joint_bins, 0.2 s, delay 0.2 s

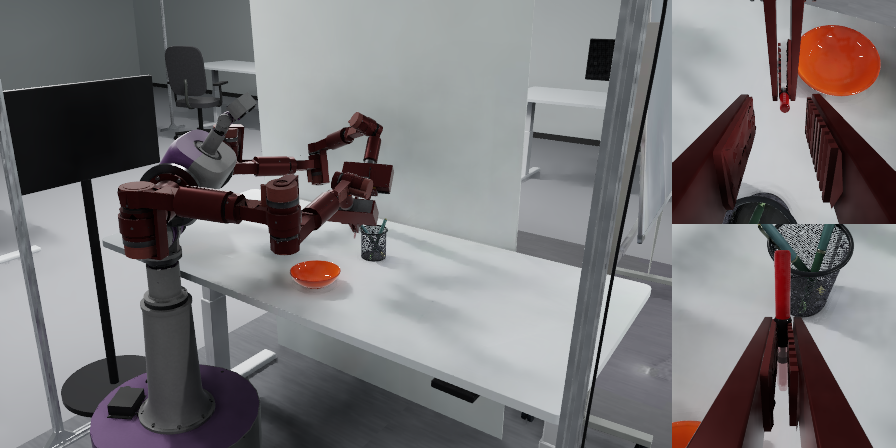R joints 33 76 6 -86 97 51 -11, 481 97 152, 12 70 -71, 99 -17 0, 4. L joints -28 57 -27 -87 -116 81 44, 492 147 195, -13 -70 -70, -99 17 0, 25. Camera 602 -1715 827, -9 93 -34, 99 10 0

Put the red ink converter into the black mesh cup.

128 128 128 128 128 128 128 0 130 130 130 126 130 124 127 68
